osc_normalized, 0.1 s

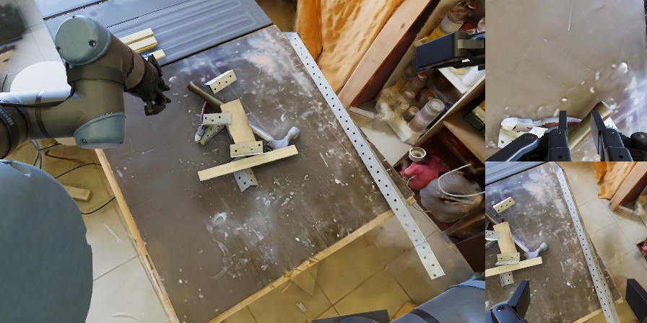R 369 -347 439, 49 -1 -87, -2 -100 -1, 87. L 605 68 110, 33 -28 -90, 94 0 34, 24. Camera 91 -13 779, 43 -11 -90, -13 -99 6

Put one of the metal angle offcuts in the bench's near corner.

[0.000, 0.000, 0.000, 0.000, 0.000, 0.000, -1.00, -0.108, -0.132, -0.002, -0.035, -0.028, -0.041, 0.45]
